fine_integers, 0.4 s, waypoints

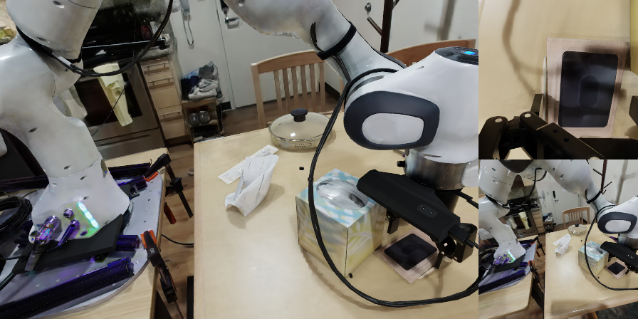R 619 -276 9, -2 0 -100, -31 95 1, 88. Camera 316 -590 478, 5 85 -53, 97 -17 -17
61903,-27617,857,4862,-30797,-134,8840

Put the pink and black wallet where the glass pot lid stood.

62860,-27654,-863,4610,-31002,-2,8840
